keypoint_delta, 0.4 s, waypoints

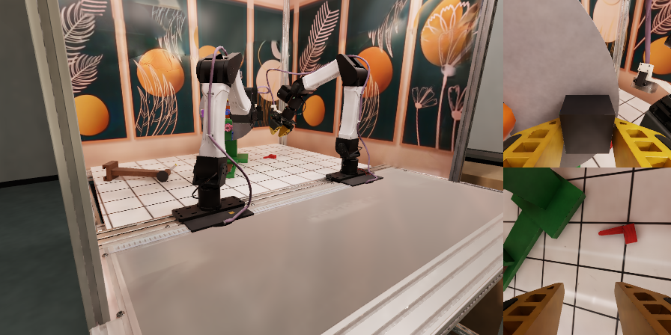R 119 189 1308, -47 87 15, 73 30 61, 45. L -4 83 1229, 1 1 100, 100 -2 -1, 38. Camera 328, 0 26 96, 100 0 0

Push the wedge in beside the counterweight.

R485525548559538492556505516 L499502502492500500514499500
